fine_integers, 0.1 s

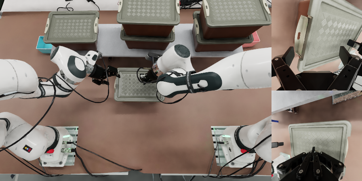R 305 -1 157, 0 39 -92, -1 -92 -39, 0. L 315 175 173, -4 -60 -80, 25 -78 58, 88. Camera -43 32 1036, 32 2 -95, 0 -100 -3
30549,-50,15744,-27421,141,19,0,31520,17535,17299,24827,2943,-1535,8840

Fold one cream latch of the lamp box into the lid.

30978,31,14889,-27243,263,25,4,31062,18323,14696,23547,1308,-410,8840
